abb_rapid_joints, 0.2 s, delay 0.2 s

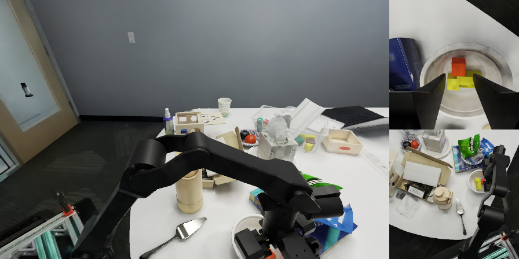R joints -43 127 98 -57 -1 72, 324 -292 73, 6 -3 -100, -91 41 -7, 42. Camera 38 -328 573, 59 61 -52, 70 -71 -4
MoveAbsJ [-42.7,126.6,97.6,-57.4,-1.4,71.6], vmax, fine, tool0;
g_MoveTo 42.3;

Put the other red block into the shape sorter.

MoveAbsJ [-42.7,129.3,95.9,-53.5,-1.4,71.6], vmax, fine, tool0;
g_MoveTo 41.8;
